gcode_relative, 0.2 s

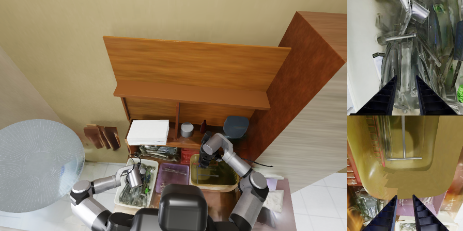R 428 -155 211, 0 8 -100, -100 0 0, 29. L 316 285 57, 16 17 -97, -12 -97 -19, 36. Camera -45 6 1303, 62 3 -78, 6 -100 2

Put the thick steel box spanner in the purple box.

T1 G91 G1 X0.0 Y0.0 Z0.0 A0.0 B0.0 C0.0 S30.0
T2 G91 G1 X0.4 Y0.7 Z-4.3 A0.0 B0.0 C0.0 S36.0
